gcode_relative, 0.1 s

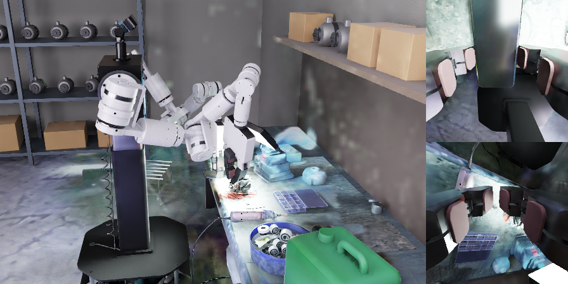R 431 -276 174, -1 36 -93, -34 88 34, 22. L 431 152 13, 1 1 -100, 3 -100 -1, 77. Camera 134 -1829 914, 13 93 -34, 99 -14 0

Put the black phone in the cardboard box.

T1 G91 G1 X0.0 Y0.0 Z0.0 A0.0 B0.0 C0.0 S24.7
T2 G91 G1 X-0.7 Y0.5 Z-0.3 A0.0 B-0.1 C1.0 S76.0
